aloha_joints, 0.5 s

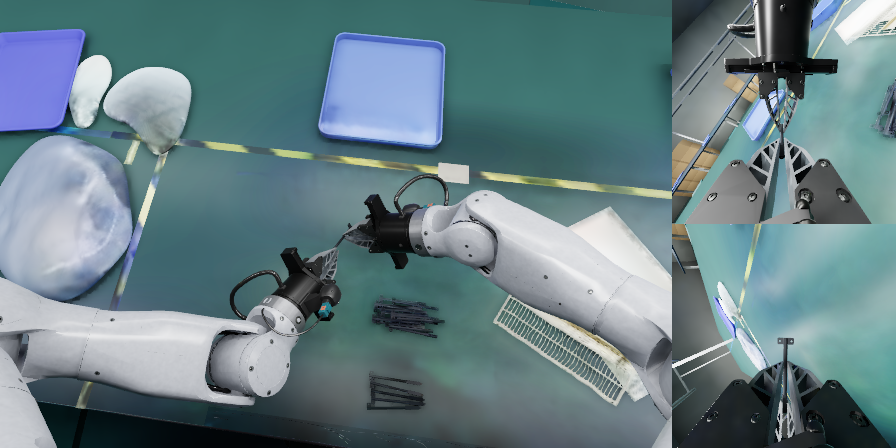R joints -20 -49 -8 -85 177 22 -23, 449 22 125, 13 77 -63, -50 -50 -71, 3. L joints 31 -39 24 -121 -36 26 54, 406 48 138, 86 -35 -36, -50 -49 -71, 5. Camera 111 2 853, 44 6 -90, 13 -99 0
[0.544, -0.685, 0.414, -2.113, -0.621, 0.459, 0.939, 0.06, -0.357, -0.850, -0.147, -1.487, 3.092, 0.385, -0.406, 0.04]

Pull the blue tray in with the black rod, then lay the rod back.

[0.544, -0.686, 0.414, -2.111, -0.618, 0.457, 0.942, 0.00, -0.357, -0.849, -0.146, -1.487, 3.092, 0.386, -0.406, 0.29]
